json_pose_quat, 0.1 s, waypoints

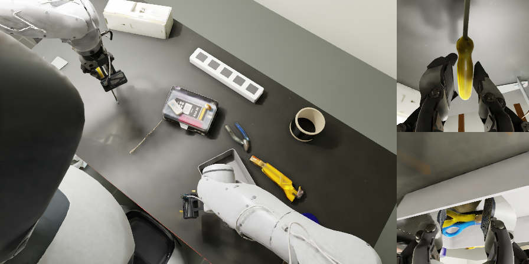R 314 -198 18, 12 -12 -99, 75 66 1, 45. L 384 337 121, 0 0 -100, -93 37 0, 18. Camera 154 -204 961, 28 21 -94, 60 -80 0
{"right": {"position": [0.314, -0.198, 0.018], "rotation": [0.079, 0.413, 0.907, -0.032], "gripper": 0.045}, "left": {"position": [0.384, 0.337, 0.121], "rotation": [0.002, 0.561, -0.828, 0.000], "gripper": 0.018}}

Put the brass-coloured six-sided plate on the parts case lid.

{"right": {"position": [0.316, -0.197, 0.016], "rotation": [0.078, 0.462, 0.882, -0.041], "gripper": 0.000}, "left": {"gripper": 0.000}}
